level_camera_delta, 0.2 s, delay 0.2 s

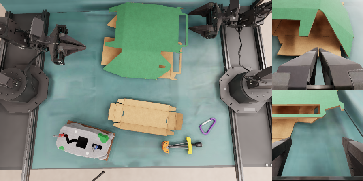R 268 623 442, -99 12 8, 8 1 100, 68. L -204 590 293, 99 17 -1, -1 -1 -100, 0. Camera 681, 2 98 19, 100 -2 0

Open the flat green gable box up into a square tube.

R448506506499502500492 L500500501500500500500
